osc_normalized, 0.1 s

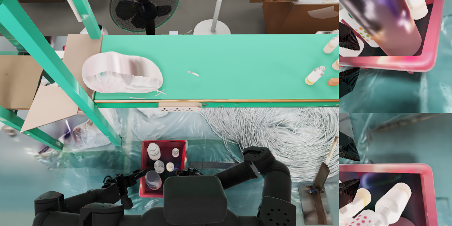R 269 -13 51, 29 16 -94, 9 98 19, 35. L 279 205 51, 47 -48 -74, -1 83 -55, 34. Camera 50 47 1451, 38 1 -93, 0 -100 -1

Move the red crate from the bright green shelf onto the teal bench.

[-0.009, -0.010, 0.038, 0.000, 0.000, 0.000, 0.26, -0.019, 0.015, 0.026, 0.000, 0.000, 0.000, 0.27]
